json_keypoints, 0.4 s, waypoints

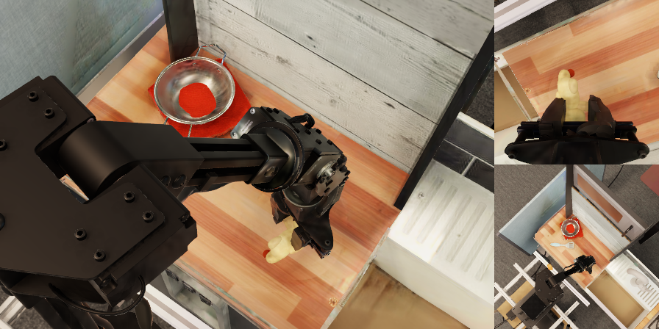R 216 -37 62, 1 1 -100, 38 92 1, 27. Camera 0 -132 660, 36 26 -89, 59 -81 0
{"arm": {"points": [215.2, -37.6, 181.9, 207.0, -58.2, 61.7, 225.1, -14.9, 62.2]}}

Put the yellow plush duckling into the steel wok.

{"arm": {"points": [279.4, 107.3, 184.2, 269.1, 95.6, 64.1, 291.6, 120.7, 64.4]}}
